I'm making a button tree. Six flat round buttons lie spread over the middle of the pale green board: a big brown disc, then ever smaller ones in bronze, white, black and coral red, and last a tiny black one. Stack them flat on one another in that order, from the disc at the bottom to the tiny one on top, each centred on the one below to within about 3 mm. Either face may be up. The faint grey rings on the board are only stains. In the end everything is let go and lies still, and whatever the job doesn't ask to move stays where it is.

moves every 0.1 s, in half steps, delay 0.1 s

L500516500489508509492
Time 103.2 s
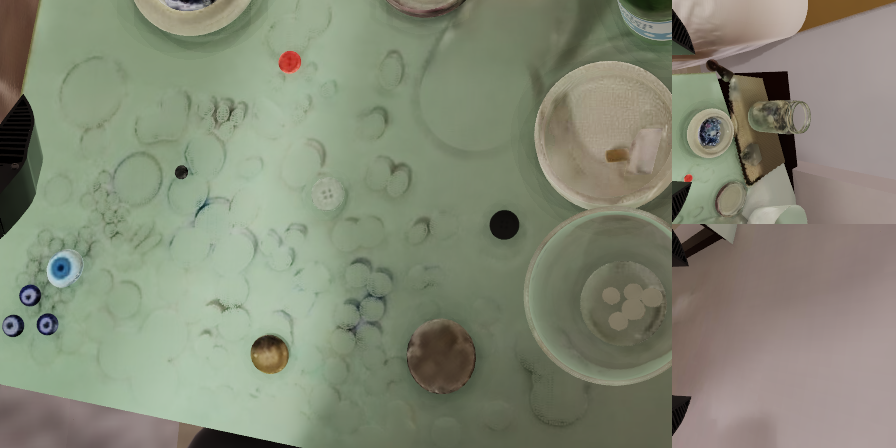C574 R559672310500559581600498502095e517634189 L408673293531557576592500462095e364606171

L500532498478518518492
L501528508478522522486e438534571
L501528510480520523489e443538582
L507526509478522520485
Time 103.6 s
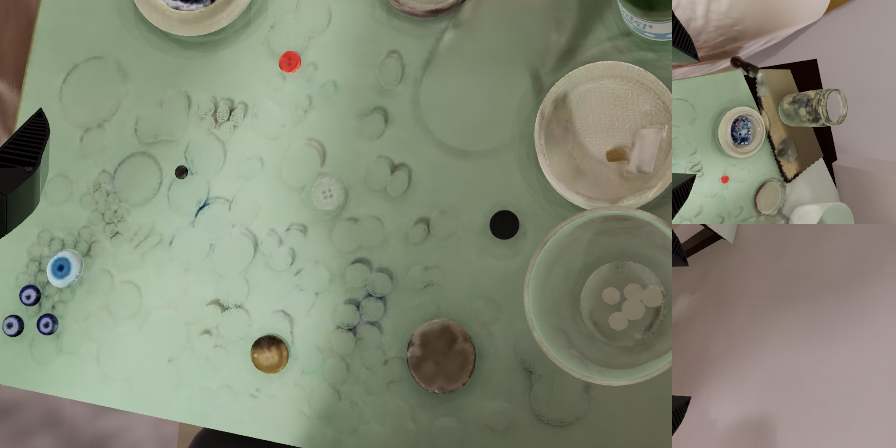C574 R559672310500559581600498502095e517634189 L407680291531570564588504453086e358609178

L509528507476522518489
L507526511478522520486
L505528508478522520490
L519528491478522520486
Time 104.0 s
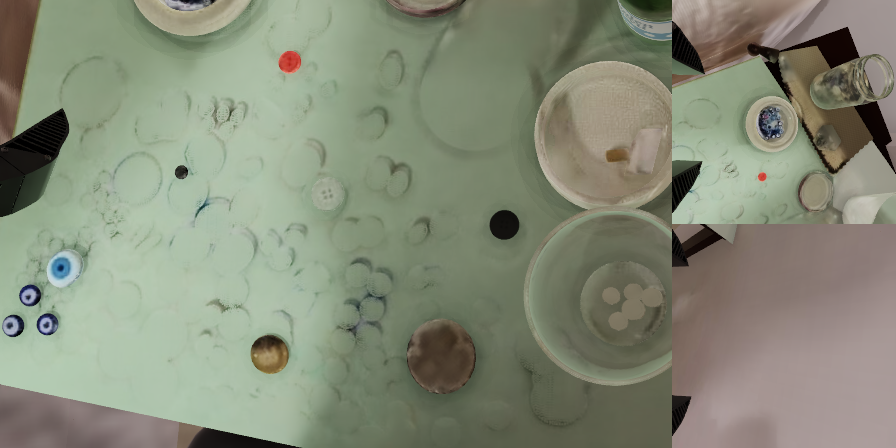C574 R559672310500559581600498502095e517634189 L407688291526586543578508438068e351619198

L528530474476520522490
L542528457478520518485
L546526455483522513489
L528516470487512511493
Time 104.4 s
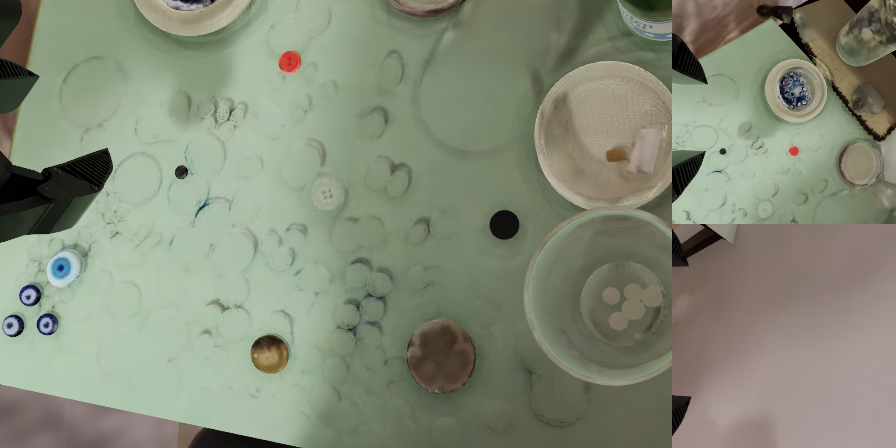C574 R559672310500559581600498502095e517634189 L411693286519594528569507428056e352625214

L509508489491504513500e474486602
L516508481489506517491e491490614
L529514460482512519492e513498617
L534518451480516521494e530504605
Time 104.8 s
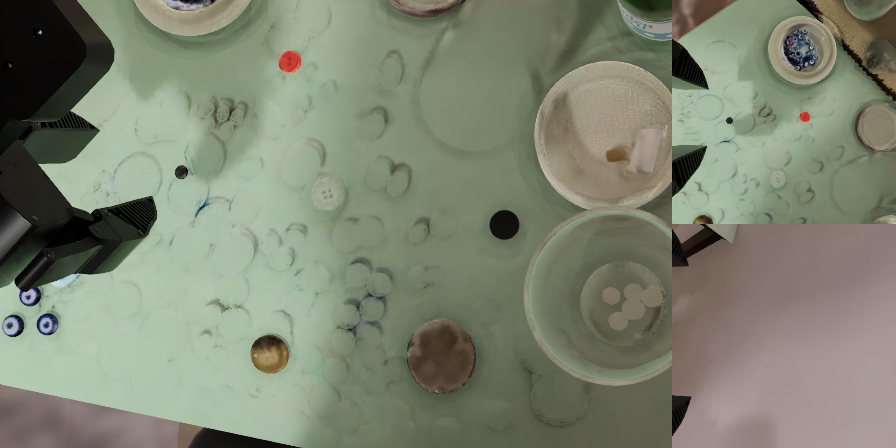C574 R559672310500559581600498502095e517634189 L418697277514597518562505422045e350624230

L536524447478518522490e549512590
L538526447478518520491
L538524453483514515493
L533522459491508507500
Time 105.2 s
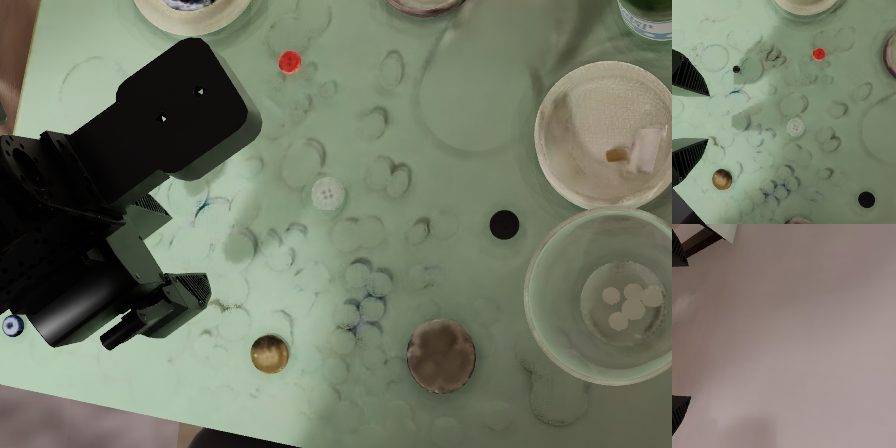C574 R559672310500559581600498502095e517634189 L425701266502600502553501415035e358626245

L531520464e511500519
L527516466e500494520
L518512475
L511506487
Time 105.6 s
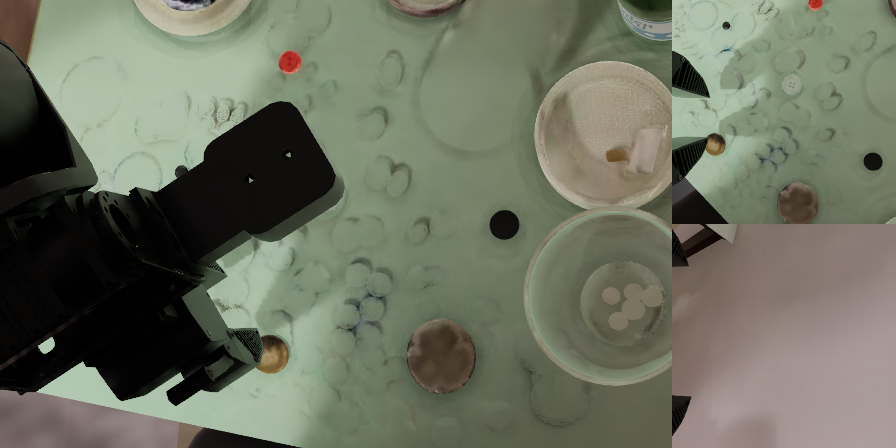C574 R559672310500559581600498502095e517634189 L430705259500600500551500414033e362627248

L511506489e497492518
L509508487e496488526
L505508490
L507508491
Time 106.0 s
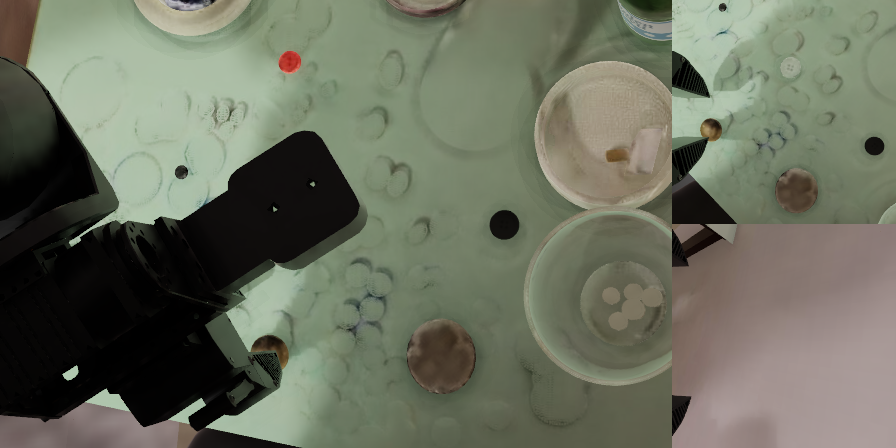C574 R559672310500559581600498502095e517634189 L432707257500600500551500414033e362626251

L509508491
L511506487e500492522
L509508485e500488526
L500504496
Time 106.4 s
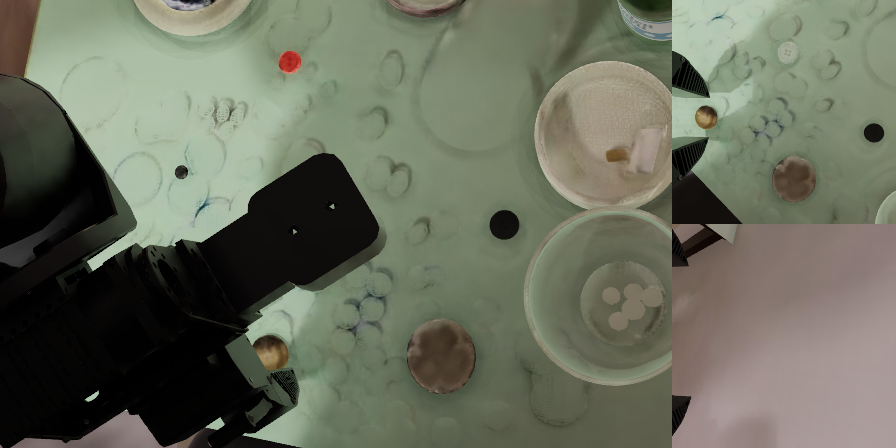C574 R559672310500559581600498502095e517634189 L434708254500600500552500414033e363626252

hold
hold
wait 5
L500506502
L500512502
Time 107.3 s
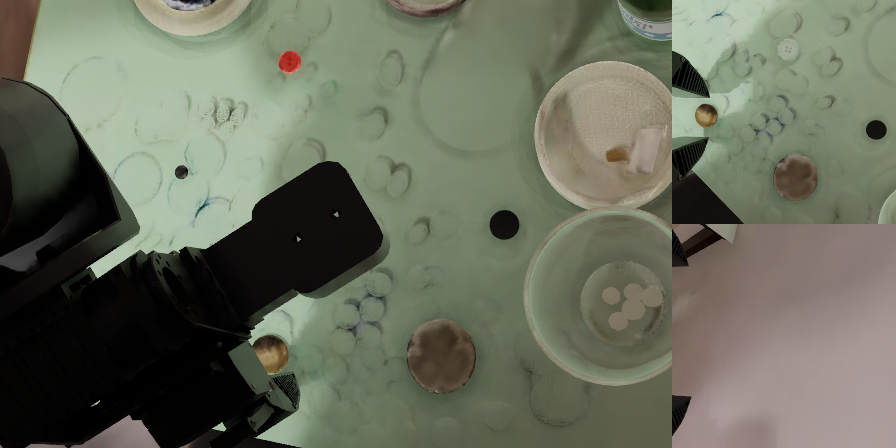C574 R559672310500559581600498502095e517634189 L434708254500600500551500414033e363625254

L498514502
L500512500
L500510500e501494512
L502508498e501494514
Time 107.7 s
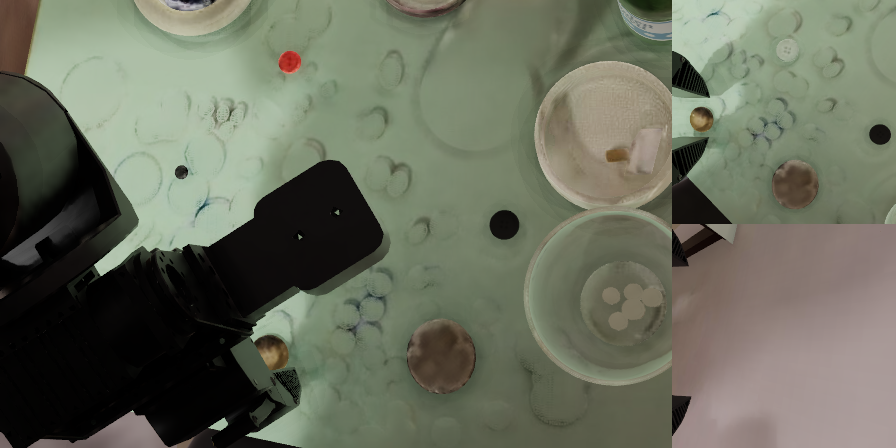C574 R559672310500559581600498502095e517634189 L434711254500600500551500414033e363625254

L498506502
L498506502
L498506500
L498506500
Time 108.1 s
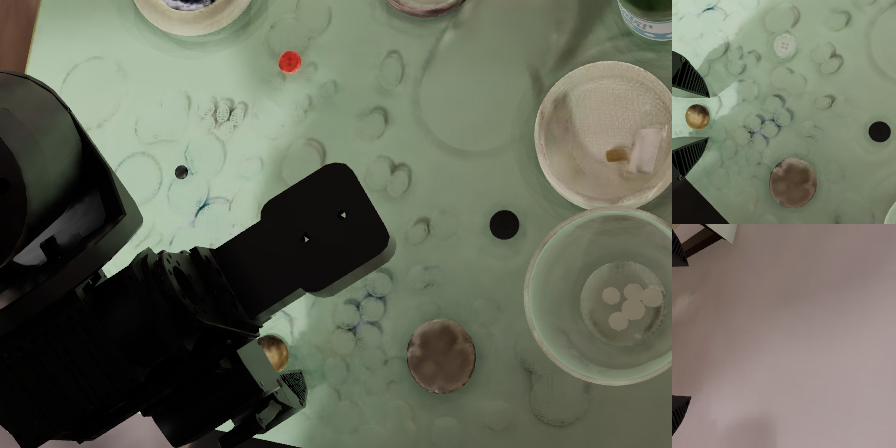C574 R559672310500559581600498502095e517634189 L435712254500600500551500414033e363625255

L500506500
L500506500
L500506498
L500500500
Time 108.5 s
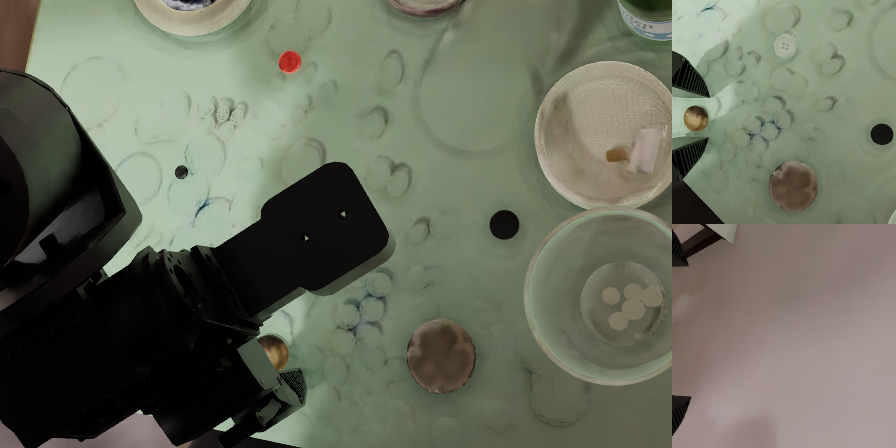C574 R559672310500559581600498502095e517634189 L434713254500600500551500414033e363625255

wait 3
L500502498500500500492
L500502498500500500492
L500500500500500500485
L500502502500500500488
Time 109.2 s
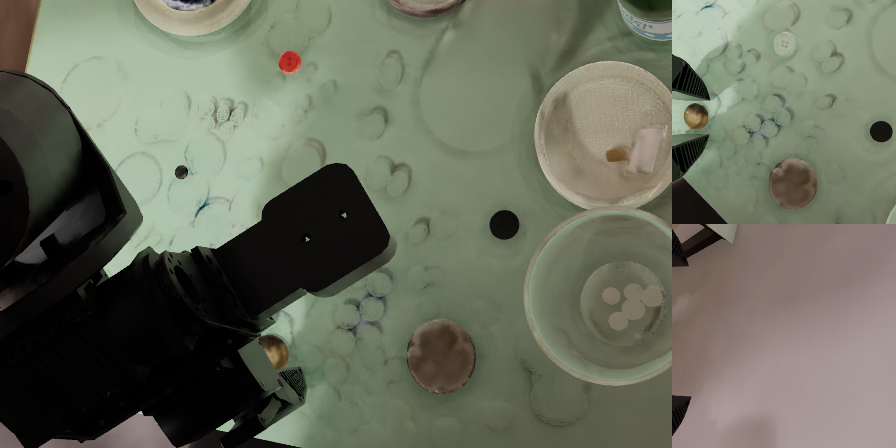C574 R559672310500559581600498502095e517634189 L435712254501600500551499414027e363625255

L498502502500500500492
L498500502500500500495
L498490502500500500495
L498484500500500500495
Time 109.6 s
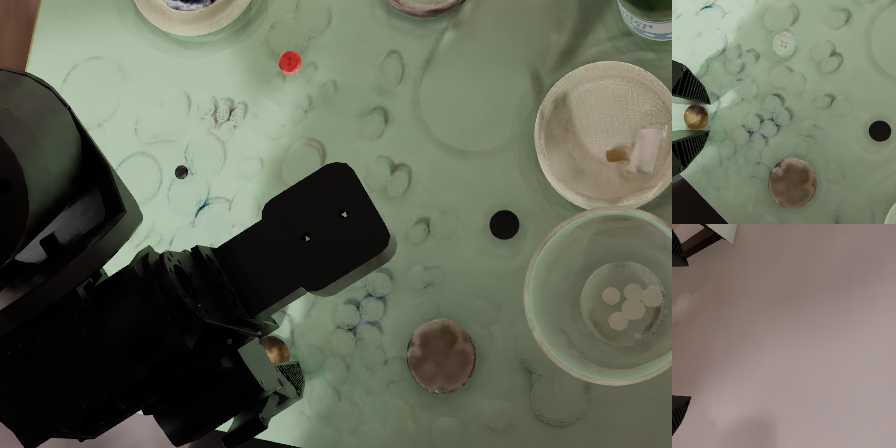C574 R559672310500559581600498502095e517634189 L435712254500600500551499414022e363625256

L528474500500500500505
L554468500
L552478502
L550490502e540502523
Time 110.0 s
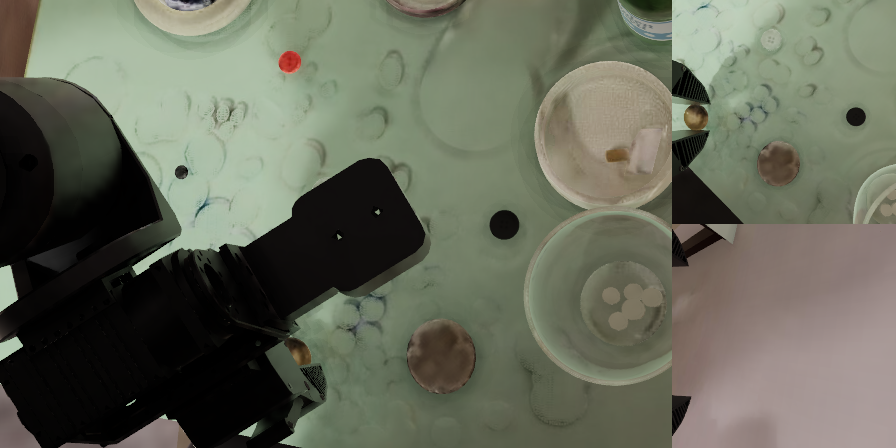C574 R559672310500559581600498502095e517634189 L441707254500600500550499414022e368626257

L556496500e550502526
L562494499
L544498499
L534504499
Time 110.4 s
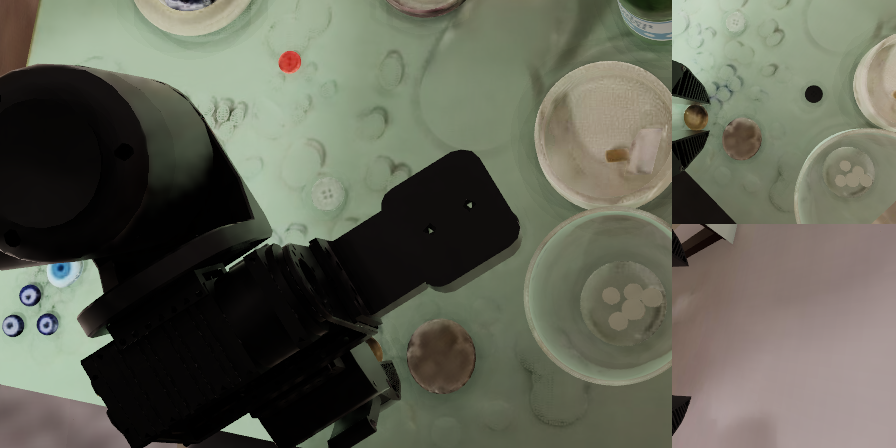C574 R559672310500559581600498502095e517634189 L451706254500600500551500414022e376627260

L530508500e529496518
L526510500e526492522
L520506502
L516506499
